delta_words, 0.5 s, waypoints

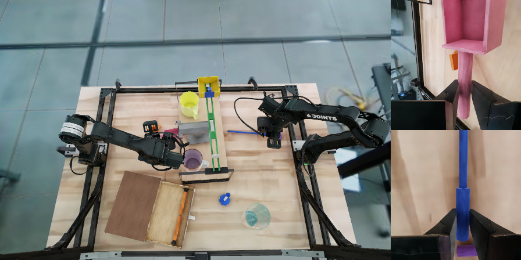R 313 996 417, -13 99 1, 11 0 99, 13. L -194 928 374, -15 70 69, 10 71 -70, 14. Camera 1036, -2 92 40, 100 2 0

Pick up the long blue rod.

R left 3 down 2 away 9 ccw 9 close 13 L right 0 close 14
